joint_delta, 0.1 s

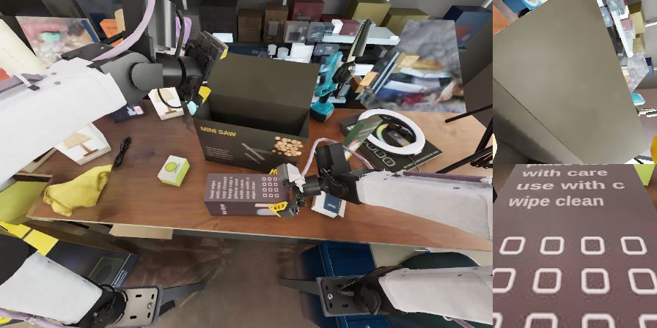R joints 15 91 37 -6 -60 -55, 254 -95 95, 4 91 -42, 100 -4 0, 82. L joints -25 106 102 -23 5 -68, 496 61 318, 77 -45 -44, 19 -50 84, 93. Camera 52 -4 562, 55 -4 -84, -4 -100 2

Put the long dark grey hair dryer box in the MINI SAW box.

R500500500500500500480 L521426407492520614501
